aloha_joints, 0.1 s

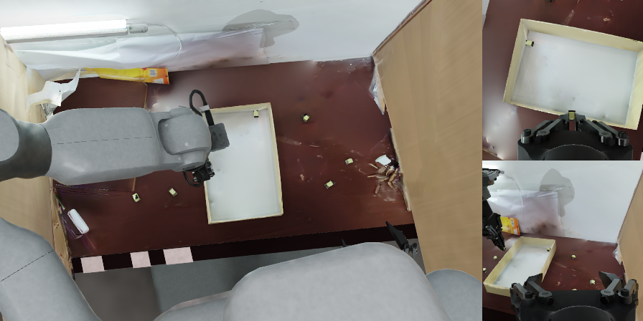R joints 9 -70 -146 140 6 29 10, 125 -219 222, 85 13 -51, 14 -99 -2, 89. L joints -39 -72 108 -107 -85 41 -1, 339 38 95, 2 -12 -99, -100 -8 -1, 10. Camera 123 16 1340, 16 -4 -99, -23 -97 0
[-0.686, -1.249, 1.878, -1.876, -1.484, 0.711, -0.025, 0.11, 0.166, -1.230, -2.557, 2.451, 0.104, 0.498, 0.170, 1.00]

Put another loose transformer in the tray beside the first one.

[-0.664, -1.278, 1.847, -1.845, -1.703, 0.717, -0.198, 0.05, 0.166, -1.230, -2.557, 2.451, 0.104, 0.498, 0.170, 1.00]
